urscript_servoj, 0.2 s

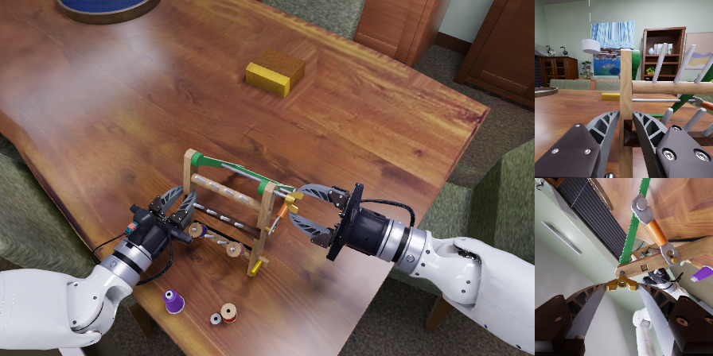R joints -11 -45 -28 -86 -165 48 13, 448 60 225, 15 99 1, -62 11 -78, 44. L joints 18 -10 48 -109 -51 -56 41, 453 300 148, 97 -22 2, -22 -97 0, 16. Camera 84 6 804, 56 18 -81, 30 -95 0
servoj([-0.1852, -0.7879, -0.4872, -1.5054, -2.8861, 0.8441, 0.2189]) # right
rq_move(120) # right
servoj([0.3091, -0.1778, 0.8357, -1.8980, -0.8987, -0.9860, 0.7116]) # left
rq_move(206) # left

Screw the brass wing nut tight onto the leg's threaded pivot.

servoj([-0.2183, -0.7864, -0.4394, -1.5023, -2.8861, 0.8346, 0.1923]) # right
rq_move(255) # right
rq_move(255) # left
